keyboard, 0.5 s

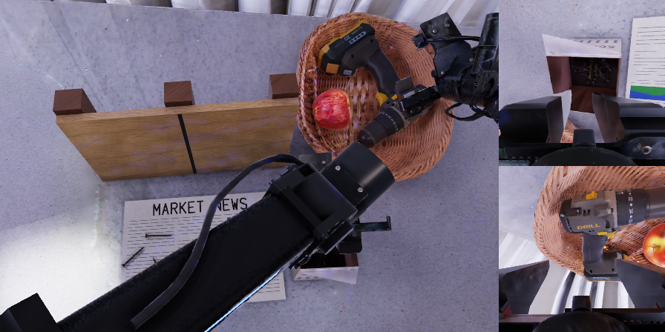R 309 581 430, -9 77 63, -91 19 -36, 83. L 117 588 157, 25 96 14, -97 25 1, 25. Camera 709, 1 91 42, 100 -1 0

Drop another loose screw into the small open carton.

L> a102 f14 s27 i2 e28 j11
